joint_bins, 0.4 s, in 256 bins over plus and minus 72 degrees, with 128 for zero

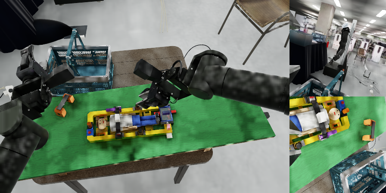R joints -84 -28 104 -77 -73 31 17, 572 -27 251, 28 56 -78, 91 -41 4, 27. L joints -40 36 -43 -83 -24 33 -3, 725 306 379, 99 6 -13, -11 -29 -95, 62. Camera 143 37 937, 54 -9 -84, -17 -99 0

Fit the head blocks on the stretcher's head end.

128 135 134 147 144 115 158 67 141 129 147 122 159 138 113 149
